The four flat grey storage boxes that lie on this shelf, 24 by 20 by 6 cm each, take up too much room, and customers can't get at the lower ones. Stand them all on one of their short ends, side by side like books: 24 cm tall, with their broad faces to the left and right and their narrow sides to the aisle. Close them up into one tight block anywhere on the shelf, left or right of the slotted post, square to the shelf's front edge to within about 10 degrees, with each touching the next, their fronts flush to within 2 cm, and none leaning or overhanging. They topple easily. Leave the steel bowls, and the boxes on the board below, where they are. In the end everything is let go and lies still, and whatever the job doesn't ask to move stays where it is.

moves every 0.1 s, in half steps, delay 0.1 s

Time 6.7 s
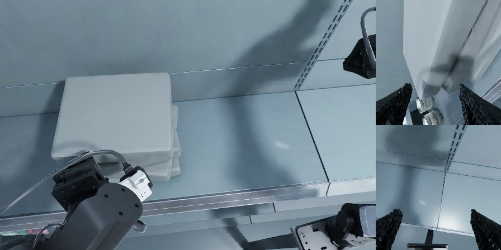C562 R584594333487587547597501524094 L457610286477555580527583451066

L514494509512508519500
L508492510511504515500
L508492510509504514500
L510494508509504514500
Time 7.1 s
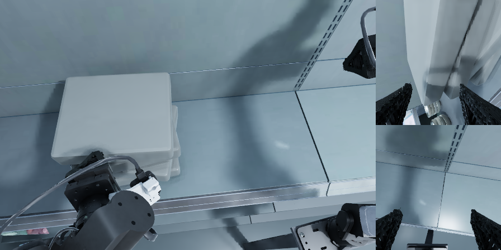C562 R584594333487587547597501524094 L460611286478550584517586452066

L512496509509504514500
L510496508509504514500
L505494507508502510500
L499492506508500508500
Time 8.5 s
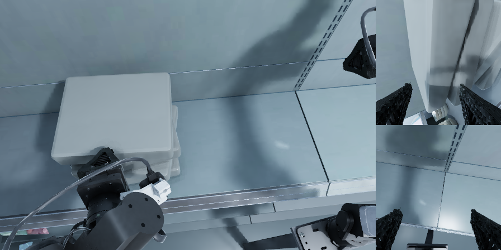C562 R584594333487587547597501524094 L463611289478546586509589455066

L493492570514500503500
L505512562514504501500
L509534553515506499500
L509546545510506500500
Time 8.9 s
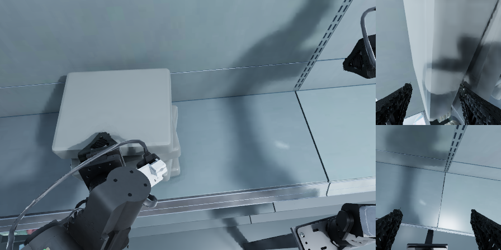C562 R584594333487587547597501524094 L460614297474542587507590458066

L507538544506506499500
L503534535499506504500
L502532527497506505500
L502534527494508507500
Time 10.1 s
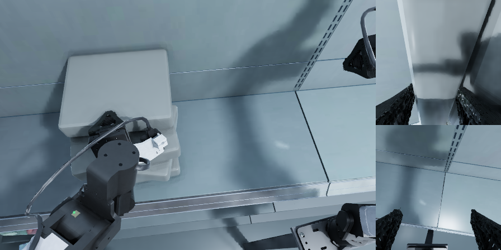C562 R584594333487587547597501524094 L460616313475533591507594468055

L502512509494504501466
L502512509494504501466
L502490498494504501490
L503468488494504501490
L505438477494504501490
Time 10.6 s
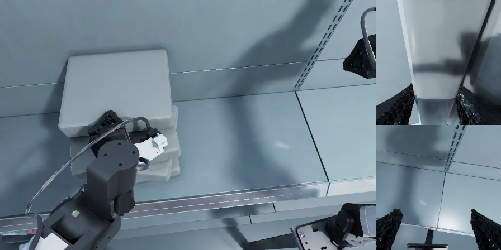C562 R584594333487587547597501524094 L460616313475534591507594467055

L505410466
L504392464
L503380468505498495490
L495406476510496494490
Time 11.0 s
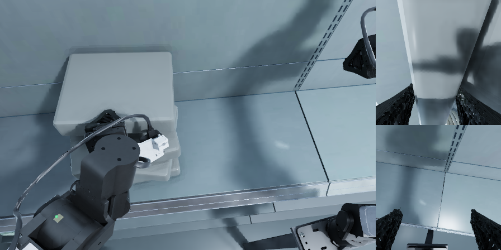C562 R584594333487587547597501524094 L461608309477539589503592461055

L489434483510494494490
L486458489510492494490
L489458494512492492490
L490452498514492491490
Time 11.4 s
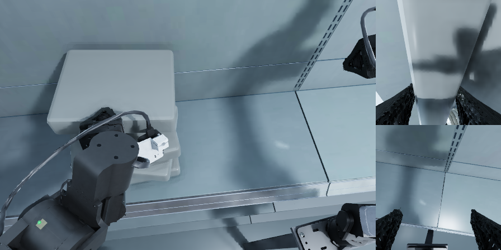C562 R584594333487587547597501524094 L462605307478541588501591458055

L492448500517492489490
L494446501517492489490
L494446501519492490490
L494444501519492490490
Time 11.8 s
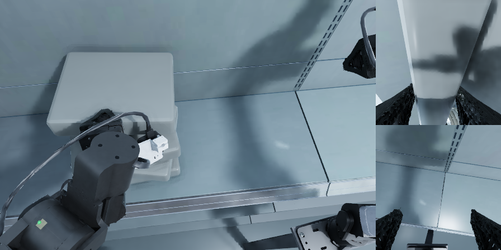C562 R584594333487587547597501524094 L461605306477542588501590457055

L494444501519492488490
L496444501519492488490
L496444501519494488490
L496444501519494490490
L495444503519494490490
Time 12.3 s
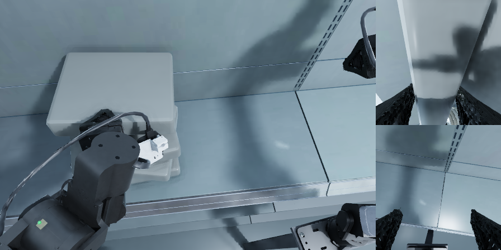C562 R584594333487587547597501524094 L461605306477542588501590457055

L493444503519494490490
L495444503519494490490
L496444501519494490490
L496444501519494490490
L495444503519494490490
L495444503519494490490
L493444503519494490490
L495444503519494490490
L496444501519494490490
L496444501519494490490
L495444503519494490490
L509442504520494482490
L525438506522494474490
L554432508525496462490
L573426512525494452490
L555434510523492458490
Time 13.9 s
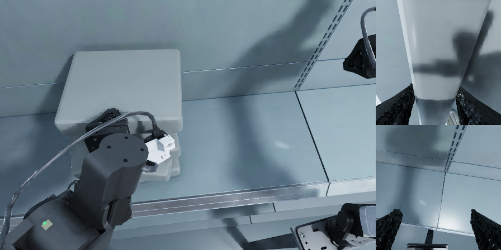C562 R584594333487587547597501524094 L467604306482541589507591459055

L555436510522490454490
L558436508523488450490
L555434510522490454490
L565432510523492450490
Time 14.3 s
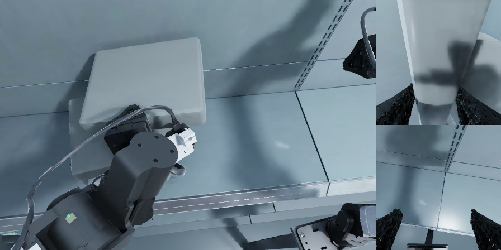C562 R584594333487587547597501524094 L477601307489541591521590462055

L567430513522490445490
L563428514524490448490
L570428515524490444490
L572428516523488442490
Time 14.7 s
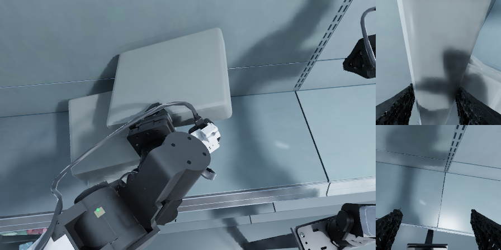C562 R584594333487587547597501524094 L488600307496541591535586463055

L566426516523488444490
L574430518523488442490
L576434517524488438490
L570436517523488442490
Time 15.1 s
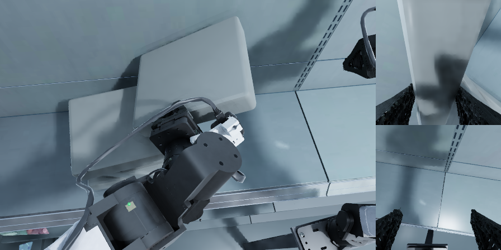C562 R584594333487587547597501524094 L499599308502539592549580465055

L574448516521488439490
L576454517520488435490
L566452516519488439490
L568464515519488439490
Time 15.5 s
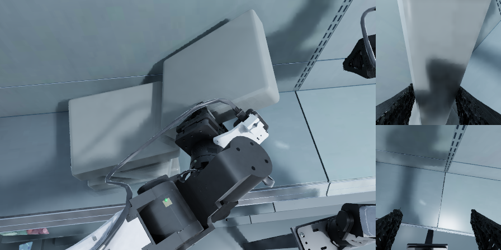C562 R584594333487587547597501524094 L510602309507537593563570467055

L568470515518488434490
L562468516518488438490
L564480514516488438490
L565488512516488436490
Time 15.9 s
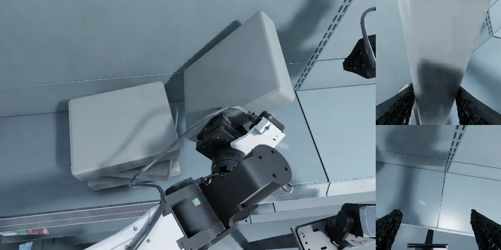C562 R584594333487587547597501524094 L520608310512534593577556469055

L559486511515488440490
L561498509513488439490
L559504509513488439490
L557506510513488441490
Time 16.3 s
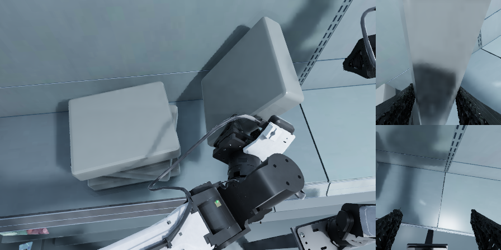C562 R584594333487587547597501524094 L528615310516531594586542471055

L558514508511490441490
L558516508511490439490
L556512508511490439490
L559516511510490443490
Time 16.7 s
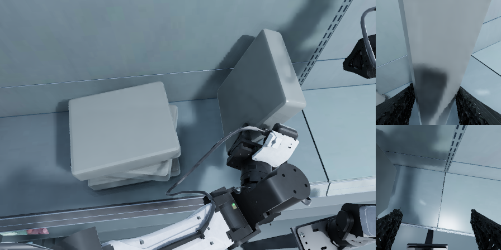C562 R584594333487587547597501524094 L537625311520528594593525473055

L560514515510490445490
L566512518512490443490
L551486517513490450490
L550478523513492458490
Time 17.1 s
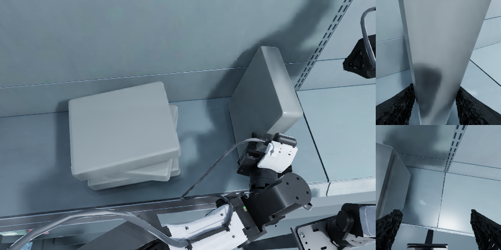C562 R584594333487587547597501524094 L544638312522526594596511475055

L549472531514492466490
L545476530512494472490
L532486530509494479490
L522490529508494483490
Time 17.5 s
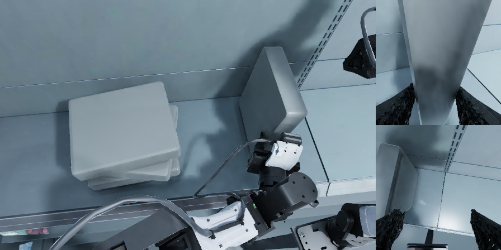C562 R584594333487587547597501524094 L550640314523522595597503476054

L521490527507496485490
L514496528507496487490
L506498528505496489490
L504502529504496491490
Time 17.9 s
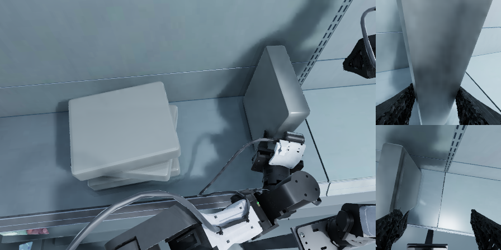C562 R584594333487587547597501524094 L553642316523520595597500476054

L502502529504496491490
L503508525504498493490
L502512521503498495490
L502518519
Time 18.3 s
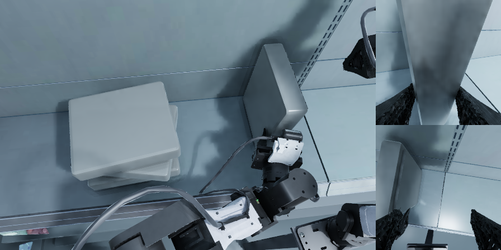C562 R584594333487587547597501524094 L553642318522518596597498478054

L501520516
L501520515
L501520513
L501520513
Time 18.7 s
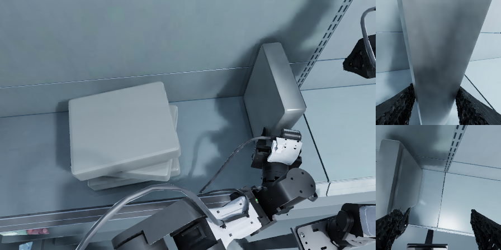C562 R584594333487587547597501524094 L553642318523516596597496478054

L501520513
L501520513
L501520513
L500520510
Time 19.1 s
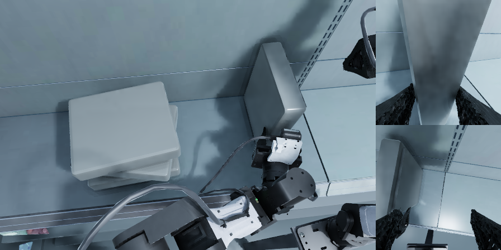C562 R584594333487587547597501524094 L553642319522515596597495478054

L496520507
L495520503
L495520503497500505490
L495520503495500505490
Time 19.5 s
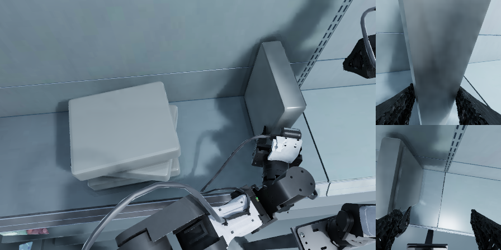C562 R584594333487587547597501524094 L553642320522515596598495478054

L498510502497500503490
L502500500500500502490
L500500500500500502514
L498500500500500502511
L493494484500500502512
L490484469
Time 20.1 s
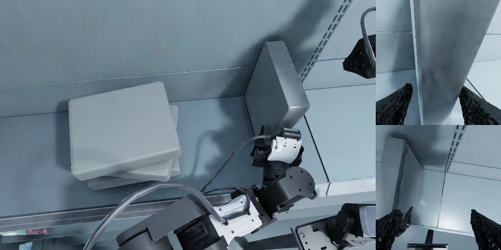C562 R584594333487587547597501524094 L553643320522515596598495478065

L486470444500500502506
L482450422500500500505
L488428422503500495500
L473402429504500499500
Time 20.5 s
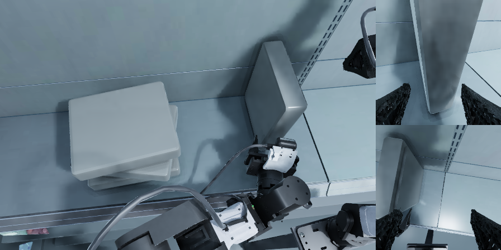C562 R584594333487587547597501524094 L551647314522519596597501477071

L448402439505498507500
L430414446502496519500
L420424452502496529500
L418434455499498541500
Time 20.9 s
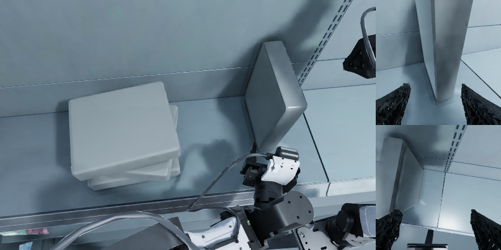C562 R584594333487587547597501524094 L545638306522520595597505476071

L434450463501500535500
L429454468500500539500
L419458470499502543500
L426464472500500539500
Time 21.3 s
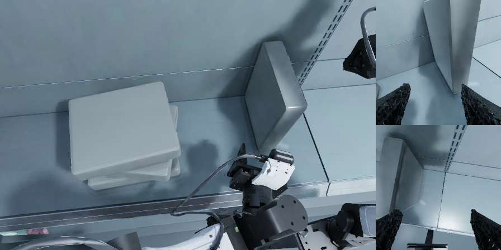C562 R584594333487587547597501524094 L536633302519525595594522475071

L422456475500502539500
L415456475499502543500
L423466479500500537500
L416464482500500539500
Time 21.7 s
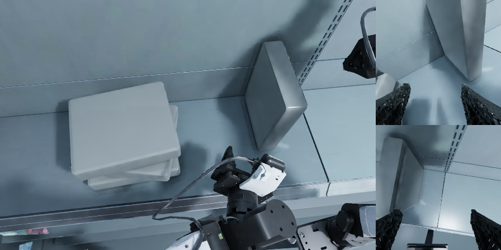C562 R584594333487587547597501524094 L527630299517530594588538472071

L408468482499500543500
L416474482498500538500
L412470481498502538495
L408472480497502542495
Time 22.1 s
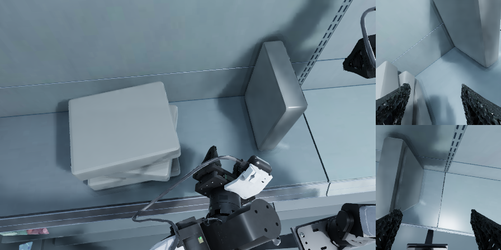C562 R584594333487587547597501524094 L518627297512534593580553470070

L416482480498502538500
L411482478497502540500
L407488478495504544500
L412490479495502540500
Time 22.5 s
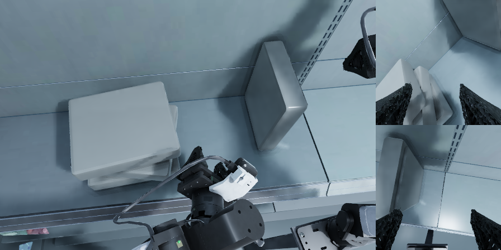C562 R584594333487587547597501524094 L508625295507538592569565468066

L409490478495502540500
L405494475495504544500
L411498477493502540500
L407496476493502540500
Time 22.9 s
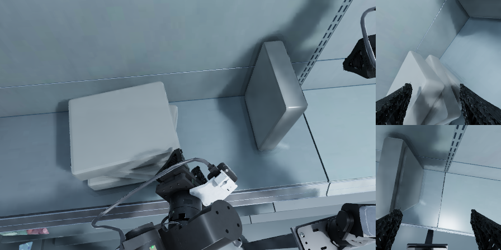C562 R584594333487587547597501524094 L496624294500541591555576466066

L406498473493502543500
L413502475493502540500
L407502474493502541500
L407504474493502541500
